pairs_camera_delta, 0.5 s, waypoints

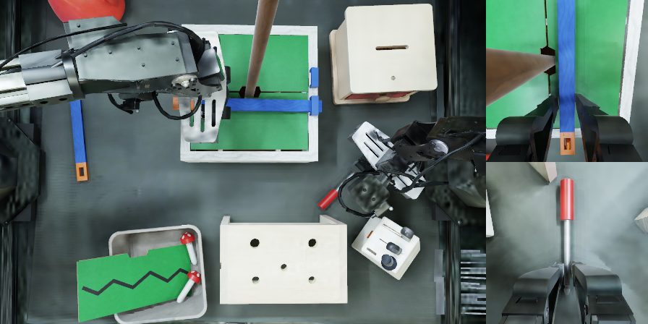R 224 19 693, -28 26 93, -70 -71 -1, 7. L -36 -97 578, 9 3 100, -1 100 -3, 19. Camera 701, 3 -3 -100

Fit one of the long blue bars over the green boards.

R: position x=+0 y=+0 z=+0 rotation rx=-0.4 ry=+0.6 rz=-0.1 grip=-7 | L: position x=-4 y=+0 z=+4 rotation rx=-0.3 ry=-0.4 rz=-0.6 grip=-19
